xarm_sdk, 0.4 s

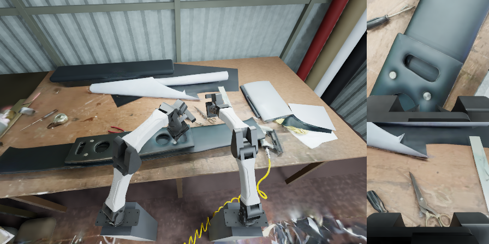R 599 -192 79, 70 13 -70, 18 -98 0, 26. L 367 41 148, 19 -23 -96, -83 -56 -3, 30. Camera -110 -13 872, 63 1 -77, 0 -100 0
right.set_servo_cartesian([598.7, -191.7, 79.2, 179.7, -45.4, 10.8])
right.set_gripper_position(297)
left.set_servo_cartesian([366.6, 41.3, 148.2, -178.4, -17.1, -56.1])
left.set_gripper_position(340)

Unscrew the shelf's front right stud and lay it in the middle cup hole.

right.set_servo_cartesian([609.8, -183.7, 33.6, 179.5, -42.6, 11.5])
right.set_gripper_position(298)
left.set_servo_cartesian([371.4, 38.8, 109.2, -180.3, -12.5, -55.4])
left.set_gripper_position(345)
